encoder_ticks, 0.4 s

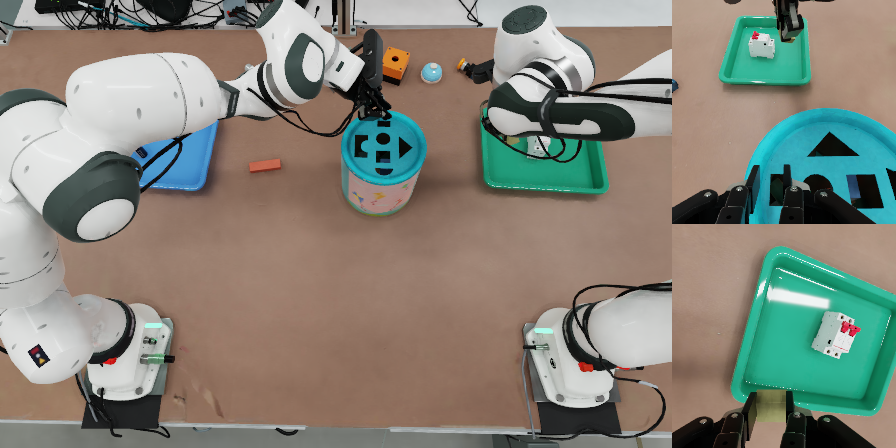R joints 17 1 4 -131 -20 125 22, 468 -401 179, 1 -31 -95, 23 -93 30, 29. L joints -51 29 4 -95 -53 142 82, 489 -90 237, -3 -65 -76, -100 4 1, 24. Camera -98 3 1024, 36 2 -93, 1 -100 -2
2246,2064,2099,554,1823,3473,2296,29,1469,2375,2099,971,1446,3660,2985,24

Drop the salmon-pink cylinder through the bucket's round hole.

2278,1975,2146,477,1708,3549,2473,0,1463,2279,2135,876,1488,3645,2955,24
